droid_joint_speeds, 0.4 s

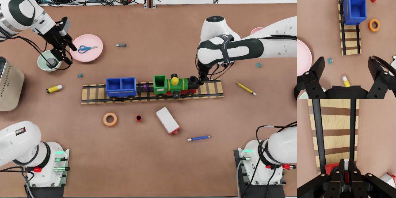R joints 4 14 28 -130 3 125 118, 363 -257 90, -34 -3 -94, -94 -4 34, 10. L joints 29 -6 -36 -130 -29 109 95, 428 372 244, -25 -37 -89, -97 3 26, 87. Camera -94 16 1035, 36 1 -93, -1 -100 -1

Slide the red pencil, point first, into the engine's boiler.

[0.00, 0.01, 0.00, 0.01, 0.00, 0.00, 0.00, 0.63, 0.00, 0.00, 0.00, 0.00, 0.00, 0.00, 0.00, 0.01]
